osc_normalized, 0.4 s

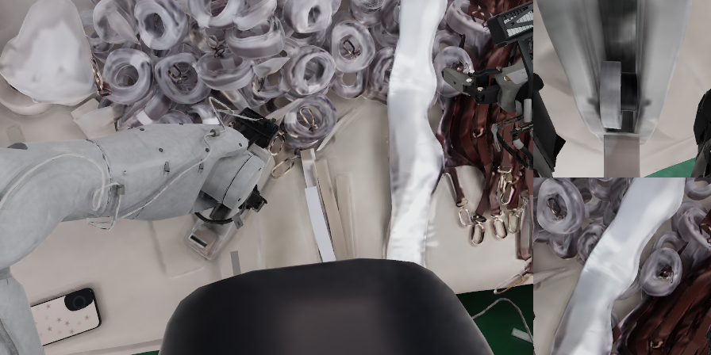R 459 -349 289, 78 21 -59, 27 -96 2, 120. L 346 37 79, 4 -4 -100, -64 -77 0, 94. Camera 184 2 1007, 19 -3 -98, -14 -99 0

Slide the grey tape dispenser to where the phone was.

[0.000, 0.000, 0.000, 0.000, 0.000, 0.000, -1.00, 0.002, 0.001, -0.109, 0.000, 0.000, 0.000, -0.55]
